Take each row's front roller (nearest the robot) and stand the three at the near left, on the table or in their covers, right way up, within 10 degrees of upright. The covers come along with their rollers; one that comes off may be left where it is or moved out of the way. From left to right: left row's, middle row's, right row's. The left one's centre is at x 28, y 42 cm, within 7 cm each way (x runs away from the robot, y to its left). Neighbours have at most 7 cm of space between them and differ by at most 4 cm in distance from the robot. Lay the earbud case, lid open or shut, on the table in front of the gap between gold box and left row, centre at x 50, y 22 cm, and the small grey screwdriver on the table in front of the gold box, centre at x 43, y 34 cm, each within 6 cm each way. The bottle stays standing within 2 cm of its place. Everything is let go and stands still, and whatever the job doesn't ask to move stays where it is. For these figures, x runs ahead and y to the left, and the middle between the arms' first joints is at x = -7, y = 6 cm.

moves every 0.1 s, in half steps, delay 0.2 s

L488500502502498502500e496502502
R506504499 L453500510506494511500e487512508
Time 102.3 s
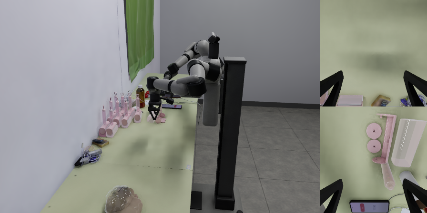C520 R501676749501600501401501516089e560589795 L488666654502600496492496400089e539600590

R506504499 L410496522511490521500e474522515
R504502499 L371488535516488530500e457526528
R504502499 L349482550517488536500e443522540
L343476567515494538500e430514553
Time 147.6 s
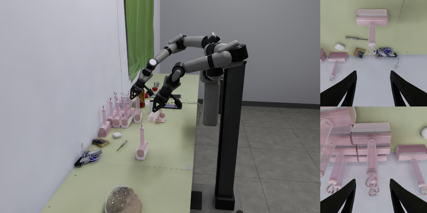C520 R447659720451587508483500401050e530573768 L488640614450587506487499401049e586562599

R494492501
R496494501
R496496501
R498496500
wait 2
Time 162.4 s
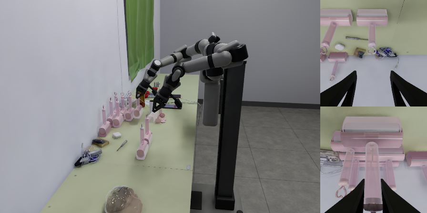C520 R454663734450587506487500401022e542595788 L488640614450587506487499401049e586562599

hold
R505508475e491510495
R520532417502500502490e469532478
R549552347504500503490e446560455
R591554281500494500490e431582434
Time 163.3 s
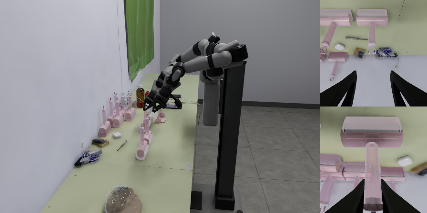C520 R471672696450586508487502401022e530608776 L488640614450587506487499401049e586562599

R505498489
hold
hold
R499500504
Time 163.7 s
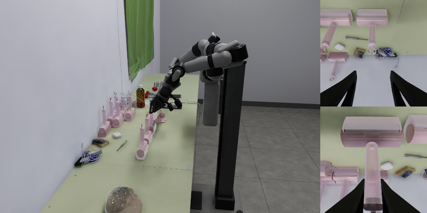C520 R479671685450586505489500401022e526612771 L488640614450587506487499401049e586562599

hold
hold
hold
hold
hold
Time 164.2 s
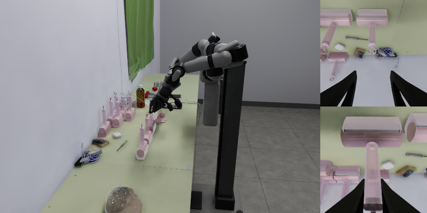C520 R479671685449586506488500401022e526613771 L488640614450587506487499401049e586562599

R500514500500500498490
R502528500
R500528500
R503520494e493488493
R501506492498500498529e491482493
R501506496498498498529
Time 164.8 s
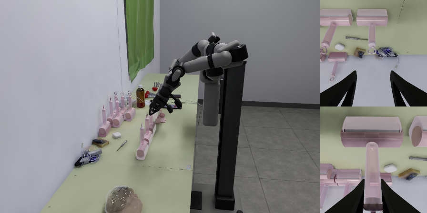C520 R478675686450586507486501401022e527614770 L488640614450587506487499401049e586562599

R502502498498500498522
hold
hold
hold
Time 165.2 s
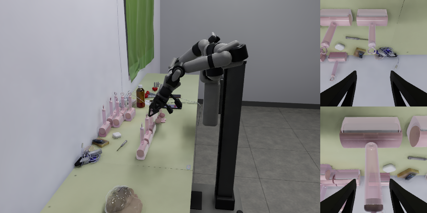C520 R478675685450586507487500401049e526612770 L488640614450587506487499401049e586562599

hold
R518472498
R534444496
R538416515
R533410538e523402537
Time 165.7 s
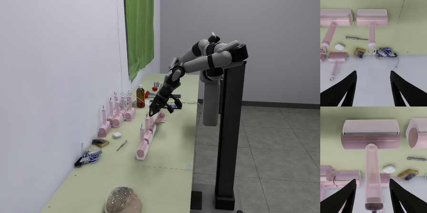C520 R481673685451587506486499401049e526610771 L488640614450587506487499401049e586562599

R515416573e545380553
R505418586
R506426594
R508430594e599396548
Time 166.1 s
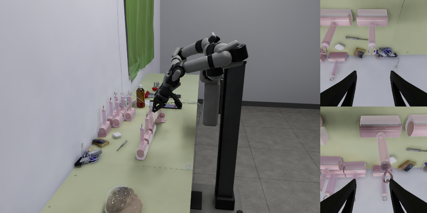C520 R487656693451587505487499401049e532594778 L488640614450587506487499401049e586562599

R505430588e605392533
R503426586
R507456552
R503484522
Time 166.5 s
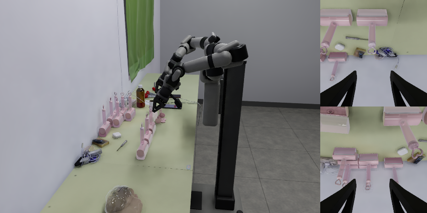C520 R488643710451587506486499401049e549577787 L488640614450587506487499401049e586562599

R504498498
R503500496
R505502495
R504500498
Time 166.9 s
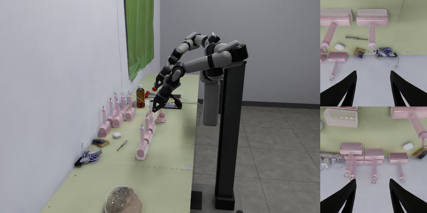C520 R488638715450586507485500401049e557572789 L488640614450587506487499401049e586562599

hold
hold
hold
hold
hold
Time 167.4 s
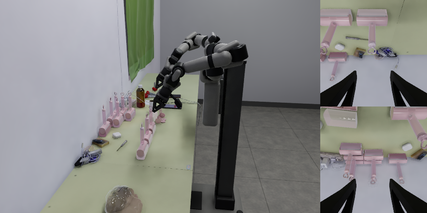C520 R488638715450586507486500401049e557572789 L488640614450587506487499401049e586562599

hold
hold
hold
hold
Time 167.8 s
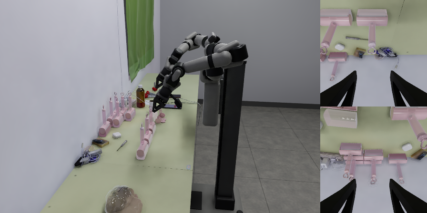C520 R488638715450586507486500401049e557572789 L488640614450587506487499401049e586562599

hold
hold
hold
hold
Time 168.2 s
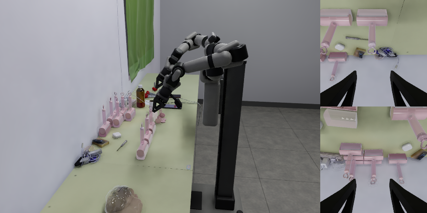C520 R488638715450586507486500401049e557572789 L488640614450587506487499401049e586562599

hold
hold
hold
hold
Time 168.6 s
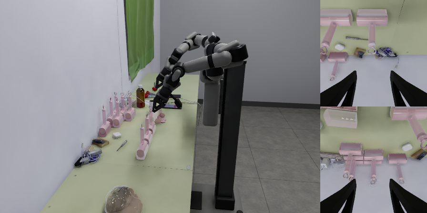C520 R488638715450586507486500401049e557572789 L488640614450587506487499401049e586562599

done
